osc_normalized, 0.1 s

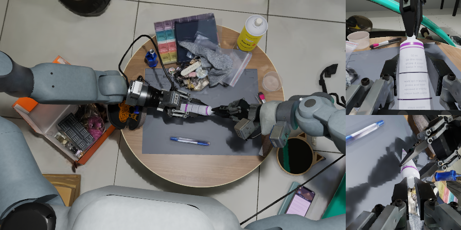R 327 -128 122, 8 77 -63, 48 52 70, 10. L 330 -97 99, -8 -97 -21, -100 8 0, 32. Camera 142 -20 1064, 17 2 -99, 12 -99 0

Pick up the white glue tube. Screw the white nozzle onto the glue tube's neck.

[0.000, 0.000, 0.000, 0.010, 0.095, -0.070, 1.00, -0.001, 0.000, -0.003, 0.000, 0.000, 0.000, 1.00]
